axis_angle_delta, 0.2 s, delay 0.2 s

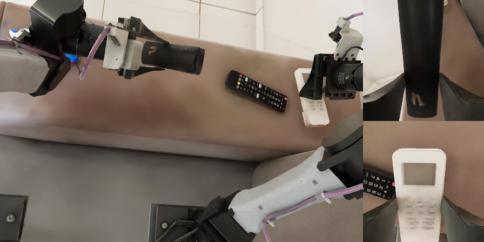R 330 -487 232, 39 9 -92, 17 -98 -2, 59. L 303 -85 327, -1 -100 -2, -89 2 -46, 45. Camera 11 15 868, 29 -25 -92, 5 -96 27

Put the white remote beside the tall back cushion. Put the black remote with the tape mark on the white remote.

right position: 0.3 -3.4 -0.5; rotation: -0.15 0.03 -0.99 8.1; gripper: 1.7
left position: 2.5 -1.1 1.6; rotation: -0.74 -0.52 -0.42 5.6; gripper: 0.0
